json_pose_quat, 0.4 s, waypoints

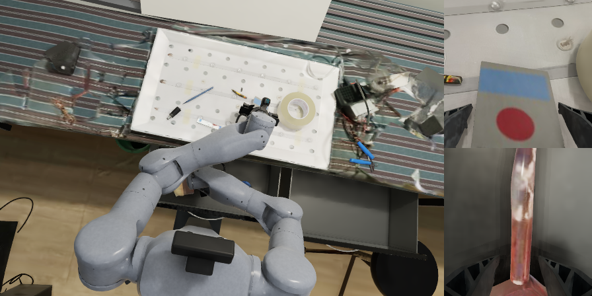R 226 32 -217, 0 0 -100, -93 -36 0, 34. L 509 -132 29, 56 -8 -82, -14 -99 0, 78. Camera 147 26 1015, 19 -5 -98, 18 -98 8
{"right": {"position": [0.226, 0.032, -0.217], "rotation": [0.000, 0.826, -0.564, 0.000], "gripper": 0.034}, "left": {"position": [0.509, -0.132, 0.029], "rotation": [0.023, 0.952, -0.067, 0.298], "gripper": 0.078}}

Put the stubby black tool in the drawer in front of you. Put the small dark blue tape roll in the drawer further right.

{"right": {"rotation": [0.001, 0.826, -0.564, 0.000], "gripper": 0.033}, "left": {"position": [0.509, -0.133, 0.031], "rotation": [0.024, 0.952, -0.068, 0.298]}}
